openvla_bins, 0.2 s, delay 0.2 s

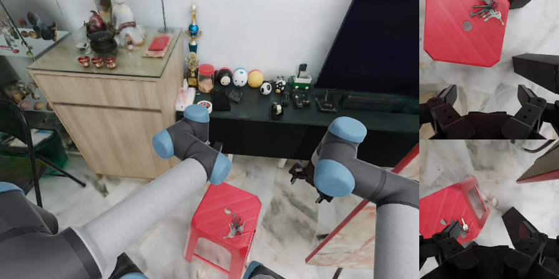R 323 174 719, -3 69 72, 66 55 -50, 85. L -45 148 820, -2 79 61, -27 58 -77, 85. Camera 963, 3 -68 -73

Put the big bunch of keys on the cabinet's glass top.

128 128 128 128 128 128 255 152 142 141 119 166 155 255
